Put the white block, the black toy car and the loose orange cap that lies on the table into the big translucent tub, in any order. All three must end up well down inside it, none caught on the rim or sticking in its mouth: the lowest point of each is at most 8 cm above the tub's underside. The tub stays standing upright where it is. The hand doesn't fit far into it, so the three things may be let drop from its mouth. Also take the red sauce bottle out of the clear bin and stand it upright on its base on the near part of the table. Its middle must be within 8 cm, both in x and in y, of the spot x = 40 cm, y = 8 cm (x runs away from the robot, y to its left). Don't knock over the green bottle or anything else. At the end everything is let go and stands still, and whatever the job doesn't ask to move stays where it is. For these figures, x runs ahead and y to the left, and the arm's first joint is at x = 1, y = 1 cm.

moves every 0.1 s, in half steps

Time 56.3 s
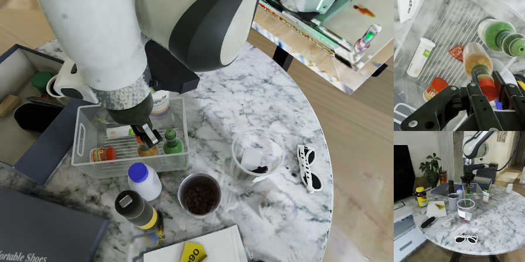C564 R472621305500600500559500419024e544500384

R494506494500500500476
R496506496500500500476
R498506498
R500506500
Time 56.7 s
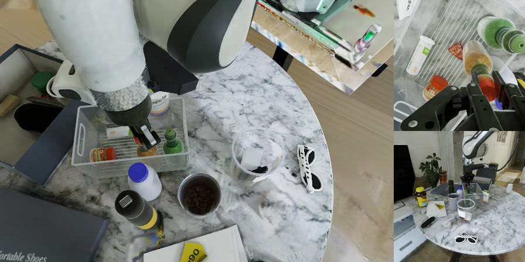C564 R471620304500600500559500419024e543501384

R500506500
R500488502
R500468502
R498424504
R496380506
R498330510
R502294516
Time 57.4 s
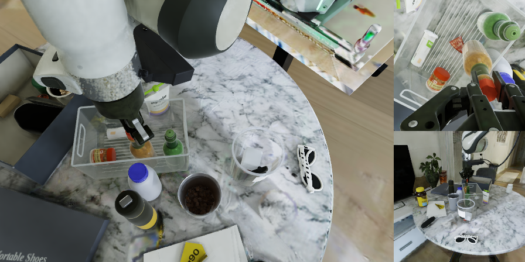C564 R469610303499600499559500419024e545498385

R505276522
R509276526
R523288545
R534302561
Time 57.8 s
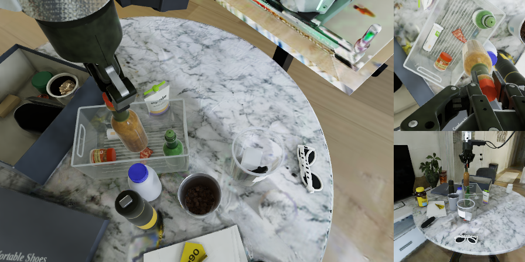C564 R469580303499600498559499419024e550489392

R571360596
R602412623
R630480646504498496490
R647526661506498496490
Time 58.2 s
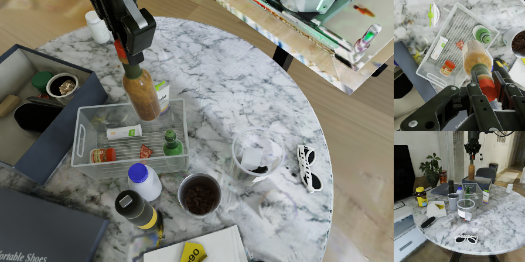C564 R479568314500600499558499419024e559480402

R655554661
R657566659
R655568657
R653564655
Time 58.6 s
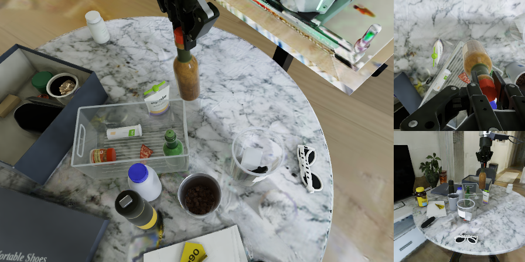C564 R497580331503600501559499419024e571473415

R642566644498500506490
R632570634498500506490
R613580615498502506490
R595586599498502506490
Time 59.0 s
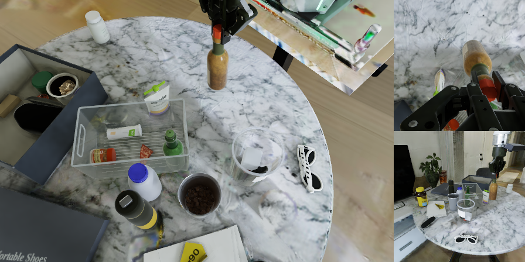C564 R513593347502600501560499420024e580470425

R574590576498502506490
R558590560
R543584543
R531580531
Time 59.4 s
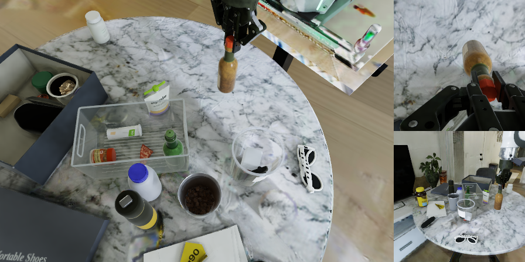C564 R520607354501600500560499420024e580470425

R521574519
R516568512
R512556508
R512546506
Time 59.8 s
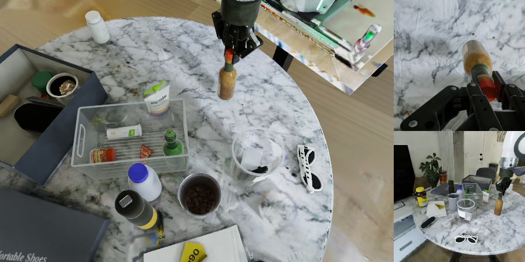C564 R521618355500600500560499420024e575471419

R512532506
R512520504
R512508504
R512500504
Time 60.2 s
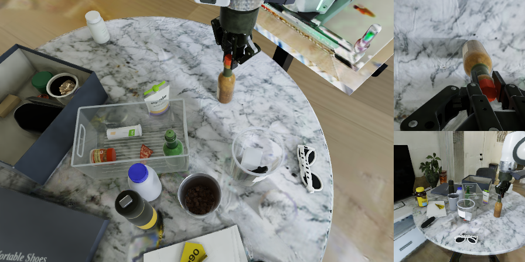C564 R521622355500600499560499420024e572472416

R514500506
R514500506
R514500506
R512500508
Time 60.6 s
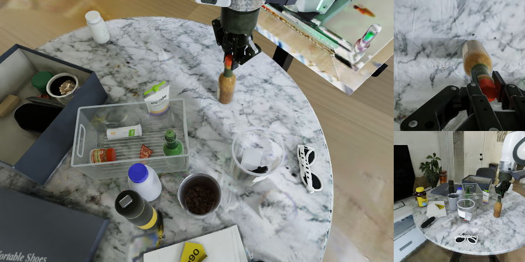C564 R521622355500600499559499419024e572472416

R510500508
R510500510
R508500510
R506498508
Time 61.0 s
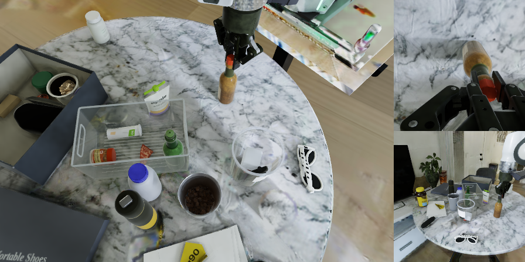C564 R522622355500600499559499419024e573472416

R504498506
R500498504
hold
hold
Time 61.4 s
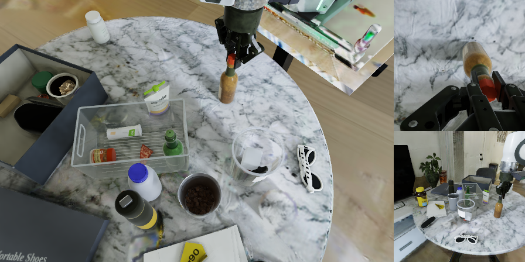C564 R523622356500600499559500419024e573471417

R498498502502500500540
R498498502502500500540
R498496502502500500540
R496494498500500500536
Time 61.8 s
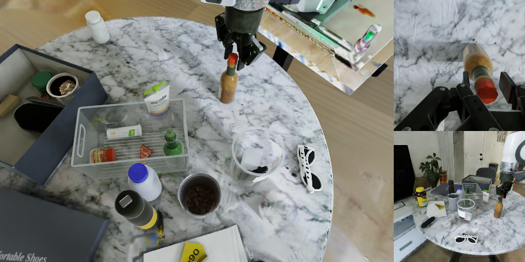C564 R523622357500600500559500420049e573471417

R494480496500500500527
R494468496500500500517
R494440496500500500507
R494416496
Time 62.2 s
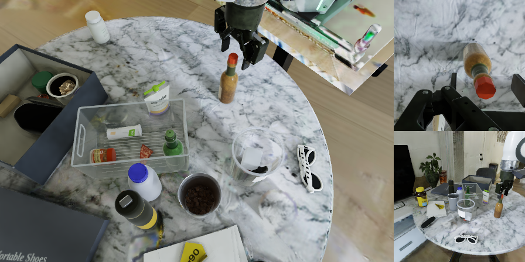C564 R523619357500600501559500420071e576471420

R502390502
R508372508
R518378517
R523390521
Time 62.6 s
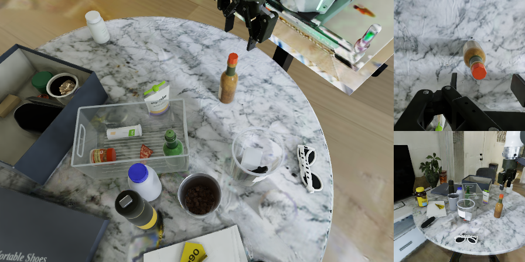C564 R524603358501600501559501419070e585469431

R521420521
R521446519
R516472512
R512488506
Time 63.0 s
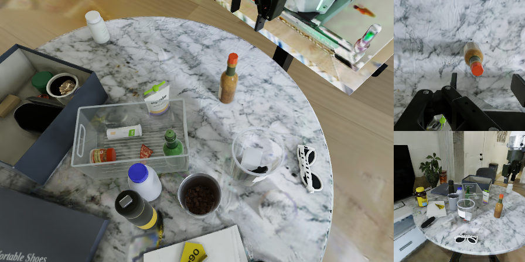C564 R527594360500600500559500419070e592470440

R506496500
R504500498
R502500496
R502500496
R502498496
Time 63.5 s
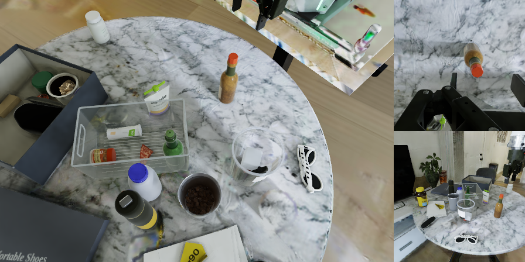C564 R527594361500600500559501419070e593470441

hold
hold
hold
hold
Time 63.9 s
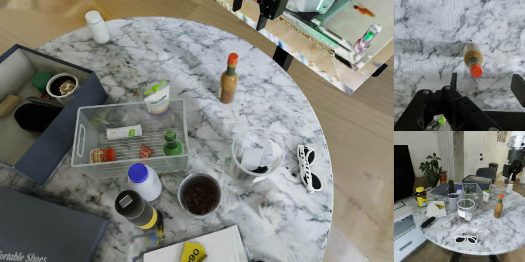C564 R528594360500600501559501420070e593470441

hold
hold
hold
hold
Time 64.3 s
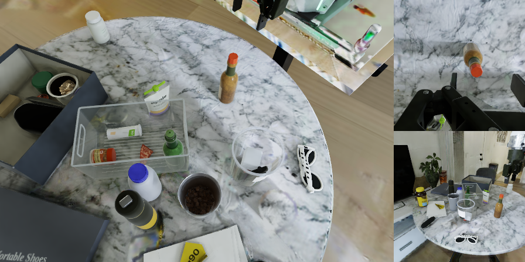C564 R528594360500600500559501420070e593470441

hold
hold
hold
hold
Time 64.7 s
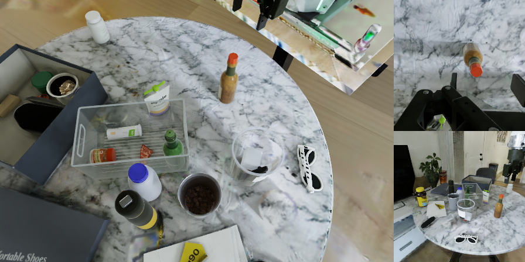C564 R527594360500600500559501420070e593470441

done
